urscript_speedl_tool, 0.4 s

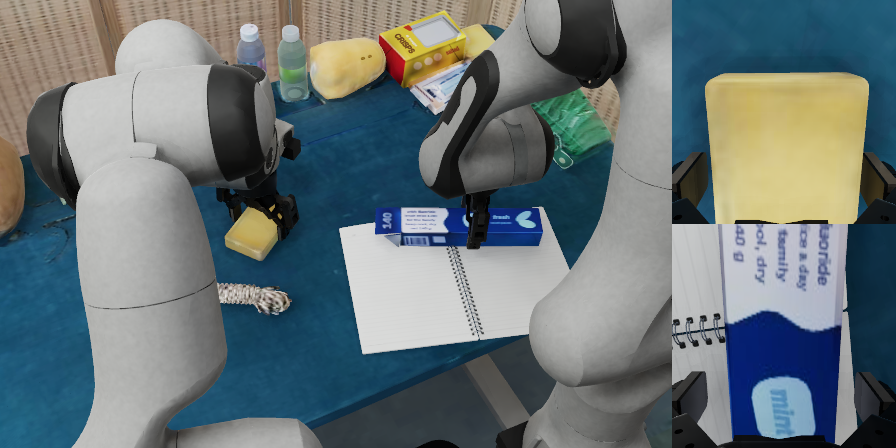R 228 1010 870, 1 100 0, 1 0 100, 85. L -133 1028 883, 1 100 0, 89 -1 -46, 85. Camera 1042, 0 76 65, 100 0 0

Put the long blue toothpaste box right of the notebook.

speedl(in_tool([0.000, 0.001, 0.003, 0.00, 0.00, 0.00]), a=5) # right
rq_move(10) # right
speedl(in_tool([0.000, 0.000, 0.000, 0.00, 0.00, 0.00]), a=5) # left
rq_move(10) # left
